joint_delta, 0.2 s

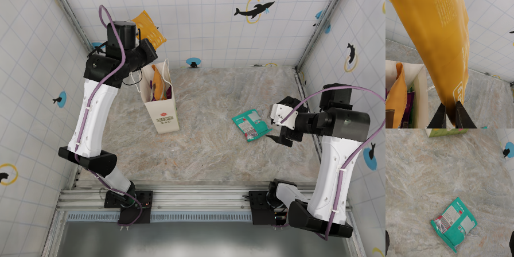R joints -13 60 91 -94 -39 -87, 182 -237 349, 49 53 -69, 87 -26 42, 96. L joints -23 95 127 -62 -7 -38, 403 166 451, 84 -21 -50, 7 -87 49, 8. Camera -174 0 943, 49 3 -87, 1 -100 -3

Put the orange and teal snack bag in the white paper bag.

R500500500500500500501 L531542536441524611492
